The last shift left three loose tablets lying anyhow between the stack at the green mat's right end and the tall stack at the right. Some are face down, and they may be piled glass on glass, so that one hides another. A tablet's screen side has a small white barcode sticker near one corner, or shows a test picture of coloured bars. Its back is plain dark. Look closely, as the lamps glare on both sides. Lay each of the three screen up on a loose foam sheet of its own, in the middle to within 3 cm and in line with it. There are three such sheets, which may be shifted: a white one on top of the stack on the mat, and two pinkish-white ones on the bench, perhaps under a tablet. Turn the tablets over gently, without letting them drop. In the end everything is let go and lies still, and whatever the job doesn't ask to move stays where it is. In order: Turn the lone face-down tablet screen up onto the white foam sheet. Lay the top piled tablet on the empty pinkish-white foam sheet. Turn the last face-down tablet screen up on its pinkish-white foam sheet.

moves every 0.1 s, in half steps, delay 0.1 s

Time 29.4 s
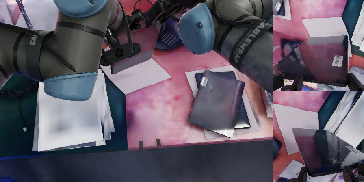C563 R509620369449585510430466437062 L487621359512588546408527473074

R488478467494504498500 L493476476496506496500
R487482475496504500500 L493480482498504496500
R485482475496504500500 L491482482496506496500
R481484473496504498500 L487484479496506496500
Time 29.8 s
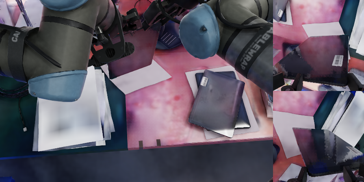C563 R507617364451586509428465440062 L486618354515589543407528475074

R479486469494504498500 L485486477494506496500
R479486469494504498500 L485484477496506496500
R485490479 L491488486
R481490481496502500500 L489490485498504498500
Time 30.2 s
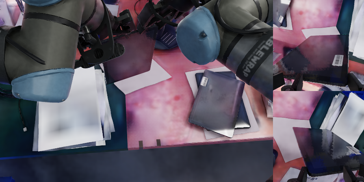C563 R505616359452588507425464444062 L483616350518590539407528477074

R479494481496502500500 L485494485496504498500
R473494473494504498500 L479494479494506496500
R473494473494504498500 L479494481494506496500
R473494473492506498500 L479494481494506496500
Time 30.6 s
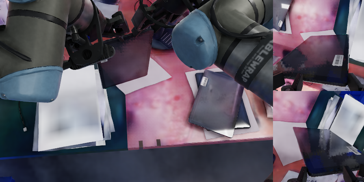C563 R501615356454589506424464447062 L479616347520591536407529478074

R473492475492504500500 L479496481494506496500
R479492479494504500500 L485494485496506496500
R477494481496504500500 L485494485496504496500
R475496479494504498500 L481496485494504496500
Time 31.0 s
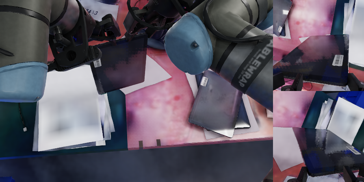C563 R498615352455589503421463451061 L475616344523592532407530480074

R471496475494504498500 L477494481494506496500
R473494475492504498500 L477494483494506496500
R473498475492504498500 L479494481494506498500
R473496477492504500500 L479494483494506496500
